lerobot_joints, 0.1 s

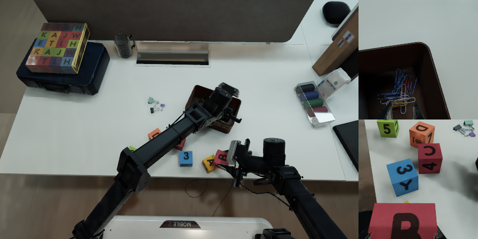R joints 5 74 35 -15 -54 -48, 269 -143 117, 28 83 -48, 95 -33 -2, 44. L joints -46 146 140 -36 -3 -11, 472 -170 119, 52 -49 -70, -58 -80 14, 17. Camera 55 -1 895, 42 2 -91, 3 -100 0
{"right_j1.pos": 4.5, "right_j2.pos": 74.4, "right_j3.pos": 35.4, "right_j4.pos": -14.5, "right_j5.pos": -53.5, "right_j6.pos": -48.5, "right_grip.pos": 50, "left_j1.pos": -46.4, "left_j2.pos": 145.6, "left_j3.pos": 139.5, "left_j4.pos": -36.3, "left_j5.pos": -3.2, "left_j6.pos": -11.1, "left_grip.pos": 20}

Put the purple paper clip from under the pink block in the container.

{"right_j1.pos": 4.5, "right_j2.pos": 74.4, "right_j3.pos": 35.4, "right_j4.pos": -14.5, "right_j5.pos": -53.5, "right_j6.pos": -48.5, "right_grip.pos": 45, "left_j1.pos": -44.6, "left_j2.pos": 135.7, "left_j3.pos": 125.3, "left_j4.pos": -32.6, "left_j5.pos": -1.9, "left_j6.pos": -12.9, "left_grip.pos": 25}
